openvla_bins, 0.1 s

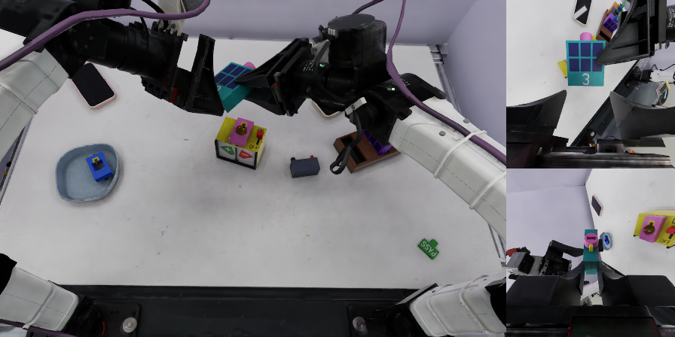R -10 -140 543, -76 -28 59, 32 62 72, 26. L -85 -117 525, 68 4 73, 66 41 -64, 95. Camera 698, 3 -44 -90

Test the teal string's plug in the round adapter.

128 128 128 128 128 128 0 132 128 133 127 129 129 255
